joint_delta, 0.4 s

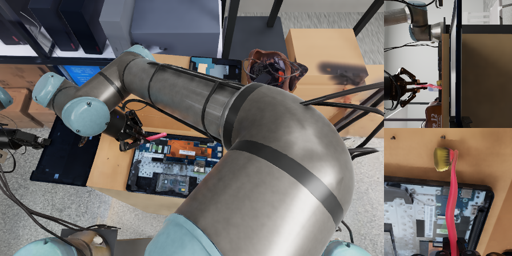R joints 139 -55 82 -91 -109 144, 337 155 73, -4 -53 -85, 100 -2 -3, 10. L joints 129 -30 83 -53 -136 90, 362 521 -26, -9 -100 0, -1 0 -100, 7. Camera 68 1 762, 41 1 -91, 1 -100 -1

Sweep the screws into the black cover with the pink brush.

R525566387554511523490 L500500500500500500493
